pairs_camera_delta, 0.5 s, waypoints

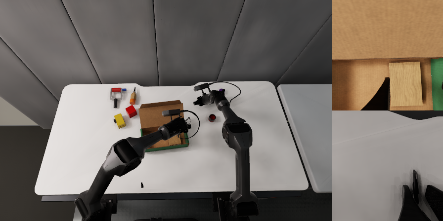R 209 -61 1191, -19 1 98, 93 -31 18, 28. L 43 95 1029, -6 14 99, 99 -12 7, 69. Camera 1025, 1 -49 -87

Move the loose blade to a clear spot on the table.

R: position x=+0 y=-1 z=-4 rotation rx=+0.2 ry=-0.1 rz=-0.2 grip=-28 | L: position x=-4 y=+0 z=+0 rotation rx=-0.5 ry=+0.1 rz=+0.6 grip=-1
